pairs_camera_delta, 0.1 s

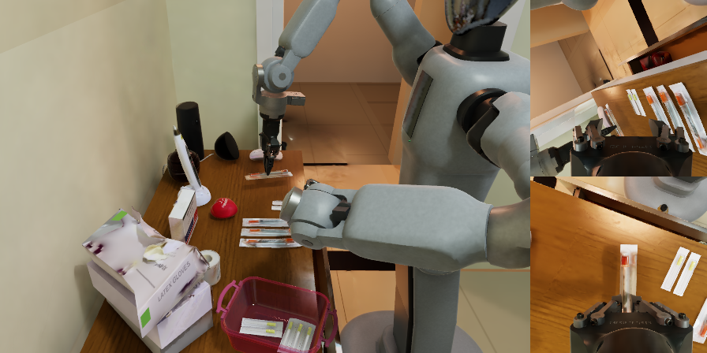R 8 -16 1199, -6 87 49, 30 48 -82, 12. L 87 60 939, 1 -1 100, -43 90 2, 69. Camera 665, 0 -86 -51

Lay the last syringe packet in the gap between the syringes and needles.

R: position x=+9 y=+31 z=-55 rotation rx=+0.0 ry=+6.6 rz=+3.5 grip=-12 | L: position x=+0 y=+0 z=+0 grip=+1
